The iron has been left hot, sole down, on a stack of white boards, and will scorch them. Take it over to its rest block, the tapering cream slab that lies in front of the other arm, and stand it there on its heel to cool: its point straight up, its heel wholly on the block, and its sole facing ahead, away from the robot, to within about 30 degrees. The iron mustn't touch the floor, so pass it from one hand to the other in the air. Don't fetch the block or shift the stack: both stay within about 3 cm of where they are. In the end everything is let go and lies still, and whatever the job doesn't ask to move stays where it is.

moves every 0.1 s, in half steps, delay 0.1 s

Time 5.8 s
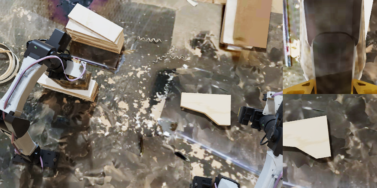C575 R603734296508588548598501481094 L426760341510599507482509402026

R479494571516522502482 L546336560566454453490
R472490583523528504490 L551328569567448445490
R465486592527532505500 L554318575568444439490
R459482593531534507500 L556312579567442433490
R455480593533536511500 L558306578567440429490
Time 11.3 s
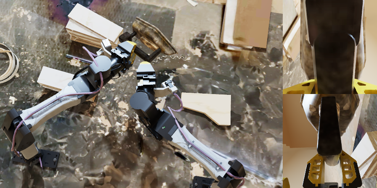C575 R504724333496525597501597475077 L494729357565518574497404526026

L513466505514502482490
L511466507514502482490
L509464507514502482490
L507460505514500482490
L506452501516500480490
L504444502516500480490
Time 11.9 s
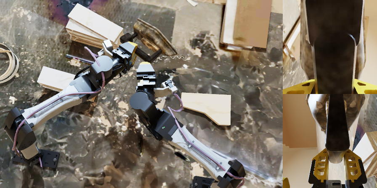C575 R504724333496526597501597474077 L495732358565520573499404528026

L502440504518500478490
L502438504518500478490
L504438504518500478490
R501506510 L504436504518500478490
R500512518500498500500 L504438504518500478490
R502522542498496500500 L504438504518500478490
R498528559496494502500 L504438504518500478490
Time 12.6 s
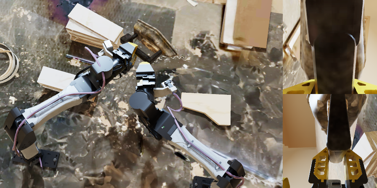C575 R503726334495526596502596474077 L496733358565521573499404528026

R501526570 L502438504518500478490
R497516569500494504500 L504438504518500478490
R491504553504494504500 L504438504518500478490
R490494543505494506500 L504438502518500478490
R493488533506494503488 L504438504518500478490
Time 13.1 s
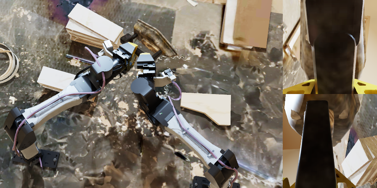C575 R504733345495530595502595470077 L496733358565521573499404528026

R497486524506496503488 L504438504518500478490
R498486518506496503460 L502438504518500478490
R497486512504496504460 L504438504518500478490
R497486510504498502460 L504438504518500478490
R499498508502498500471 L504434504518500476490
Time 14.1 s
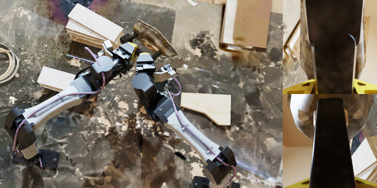C575 R503732349493528596500596472026 L495733358565521573499404528026

L504436504518500478490
L504436502518500478490
L506438501516500478490
R502504500 L504438502516500478490
R502504500 L504440502516502478490
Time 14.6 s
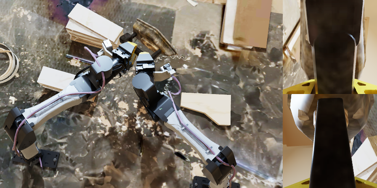C575 R503731349493527596501596473026 L495733358565520574499404527026

R502504500 L504440502516502478490
R502504500 L504440502516502478490
R502504500 L504440502516500478490
R502504500 L504440502516500478490
R502504500 L504440504516500478490
R502504500 L504440502516500478490
R502504500 L504440502516500478490
R502504500 L504440504516500478490
R502504500 L504440502516500478490
R502504500 L504440502516500478490
R502504500 L504440504516500478490
R502504500 L504440504516500478490
R502504500 L504440502516500478490
R504462500511502509490 L502508502500500498540
R506418501524504520490 L502576498484502520540
R504418502524504520490 L502576498484502520540
R504406504527504523490 L502590496483504526531
R506402501527504523490 L503588494483504526525
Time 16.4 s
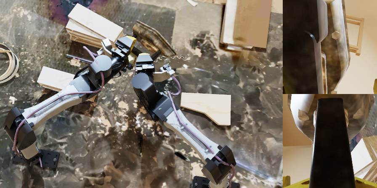C575 R503735349493530595504595470026 L495730359564516575495404526083

R506396501529504525490 L503594494483504526511
R508388501531504527490 L503598492483504528500
R508388501531504527490 L503598492483504528500
R508390501531504527490 L503598492483504528500
R508390501531504527490 L503596494483504526500
R506392501529504527490 L501594494483504526500
R506394501529504529490 L499592494483502526500
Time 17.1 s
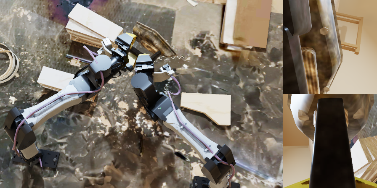C575 R503736349493531595505595469026 L495729359565516574495403525095

R504394500529504529490 L496592498483500526500
R502394500529504529490 L494588501482498524500
R502396500529504529490 L485572493484498522500
R502398500529504527490 L478552484488498517500
R500406502527504527490 L458520460493498511500
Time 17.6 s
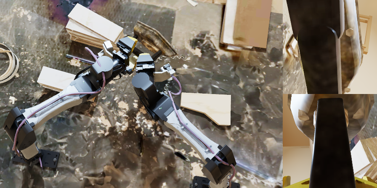C575 R503734349493530595504595471026 L495736357565523572502404530095

R498422504525504524490 L439480438498498502500
R503442510520502516490 L430442429504498496500
R516450516517504512490 L434440430503496494500
R532460519512502501490 L451454457503494494500
R538470520509498489490 L461478476502494496500
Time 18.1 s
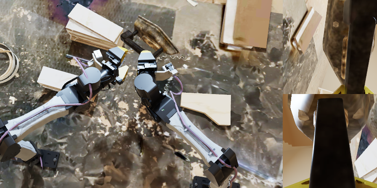C575 R505726349494523597499597476026 L486731345567521571501404528095

R552482521503492476490 L475498495498494500500
R562494520498488462490 L484504502498494500500
R576510514491482449490 L488498503498494500500
R586528511483476437490 L488498503498494500500
R589550505476472428490 L488498503498494500500
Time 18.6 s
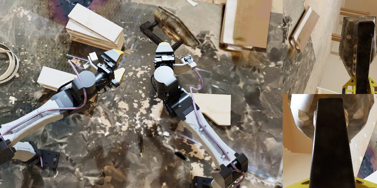C575 R523716353501521598512597479026 L483729343567520571500404527095

R589570501470468425490 L488498503498494500500
R582584492466464423490 L490498503
R577590486462458424490 L492498501
R572592474460454426490 L494498501
R569588469463452429490 L496498500
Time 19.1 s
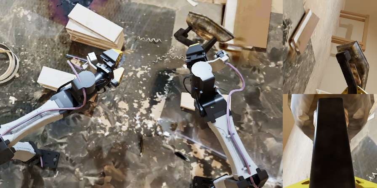C575 R552716350508533594550580468026 L482729343566521573500404528095

R570586459463450431490
R569584453465448435490
R564586443466444439490
R560590437466442441490
R551600428464438445490
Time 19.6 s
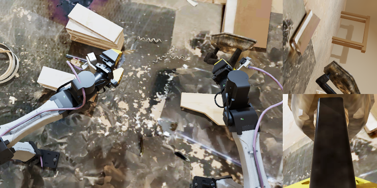C575 R577723336510548587582546465026 L482729343565521573500404528095

R542608423464434447490
R530624417465430453490
R519638414465426457490
R501652428469428469490
R486658441474432479490
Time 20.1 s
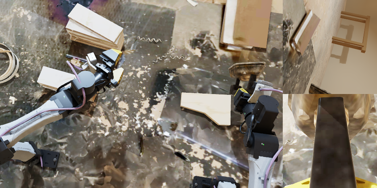C575 R596735313512561578598507479026 L482729343565521573500404528095

R467654469481438492490
R457644488488444501490
R449618511497452508490
R451592527505460514490
R454562537510468517490
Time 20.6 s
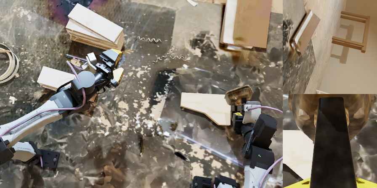C575 R598759299508572568600491498026 L482729343565521573500404528095

R458544541514472519490
R460532540512476521490
R458532537508476523490
R457534533504476524490
R457538529503476526490
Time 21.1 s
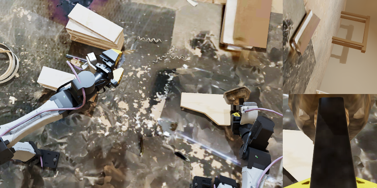C575 R598761300509569572599487500026 L482729343565521573500404528095

R455540527501476526490
R455542527501478526490
R457536527500478524490
R460524526502480522490
R467502528508482517490
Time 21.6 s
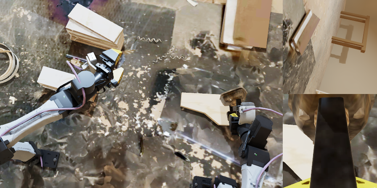C575 R597767300504573569600492503026 L482729343565521573499404528095

R471480527516486514490
R476470525519488510490
R482470524519490508490
R488472523517492504490
R494476521514494501490
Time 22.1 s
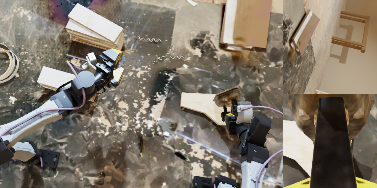C575 R594769301495573568600499508026 L482729343565521573499404528095

R500478518514496499490
R504478518514498497490
R506478517512500497490
R506480517512500495490
R506480517512500495490
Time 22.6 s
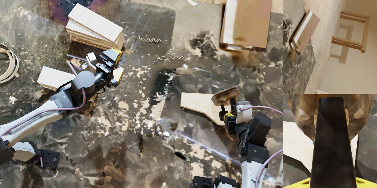C575 R592769302492572569600501510026 L482729343565521573499404528095

R508480517512500495490
R508484517510500495490
R508488517510500495490
R506498517508500495490
R506506517506500495490
R506514517506500495490
R506522516504500496490
R505524514
R505522514
R505516514504500496490
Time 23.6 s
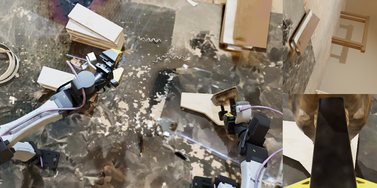C575 R592771302492572569600501510026 L482729343565521573499404528095

R506510516505500493490
R506504517507500493490
R506502517507500493490
R508502515506500495490
R507504513506500495490
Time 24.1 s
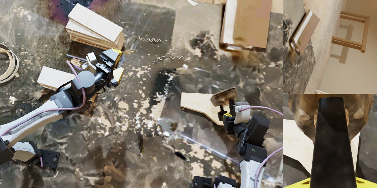C575 R592772302492572569599501510026 L482729343565521573499404528095

R507504513504500496490
R507500513506500495490
R507492513508500495490
R507492511508502495490
R507492511506502495540
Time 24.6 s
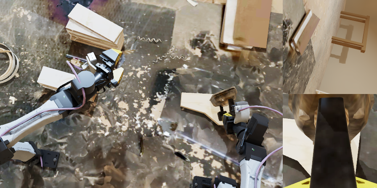C575 R592773302492572568599501511026 L482729343565521573499404528095

R505492512506502495540
R504500504502502498540
R497544472478502504522
R493572456465502508516
R491576455463502510506
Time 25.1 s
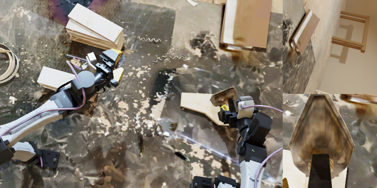C575 R594763310496558581599492511082 L482729343565521573499404528095

R491574455463504510500
R491570455465504510500
R494560458469504507500
R494536458473502507500
R494514460477502506500
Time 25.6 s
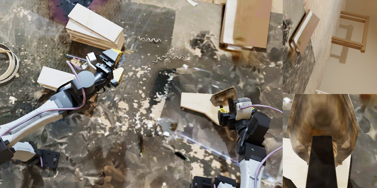C575 R594769307495565576599495510085 L482729343565521573499404528095

R495472456481500508500
R497430454484500506500
R495400454490498505500
R489402451492496505500
R485436451489496507500
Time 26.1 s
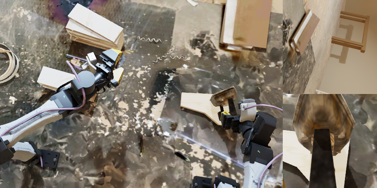C575 R595759302495570572600497509085 L482729343565521573499404528095

R483464455487496507500
R484488463487496507500
R485494471491496507500
R488494479495496507500
R488490483496496504500
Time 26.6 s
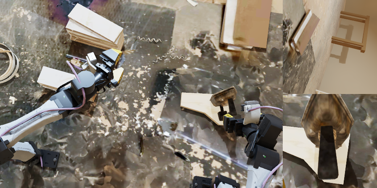C575 R594754298494573569600499510085 L482729343565521573499404528095

R489488487
R489488487
R491488491
R493492493
R498496496
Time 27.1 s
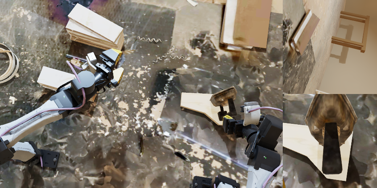C575 R593753297492573568599500511085 L482729343565521573499404528095

hold
hold
hold
hold
hold
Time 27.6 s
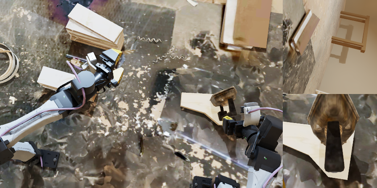C575 R592753296491573567599501512085 L482729343565521573499404528095

hold
hold
hold
hold
hold
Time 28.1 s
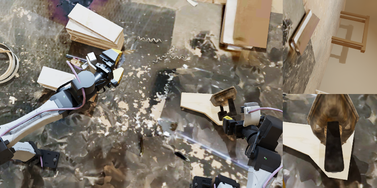C575 R593753296491573567599501511085 L482729343565521573499404528095

hold
hold
hold
hold
hold
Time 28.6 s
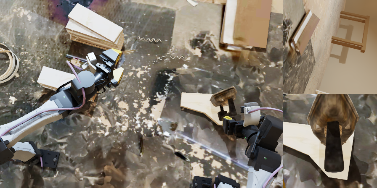C575 R593753296491573567599501511085 L482729343565521573499404528095

done
